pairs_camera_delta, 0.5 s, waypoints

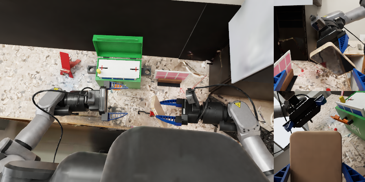R 98 81 753, -97 -5 22, 21 -61 76, 75. L -48 39 727, 100 -1 -8, -1 96 -27, 100. Camera 914, 0 -26 -97

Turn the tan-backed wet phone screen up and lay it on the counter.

R: position x=-37 y=-21 z=-38 rotation rx=+19.2 ry=-9.8 rz=+1.0 grip=-27 | L: position x=+5 y=+3 z=+1 rotation rx=+0.2 ry=+2.3 rz=+1.4 grip=+1
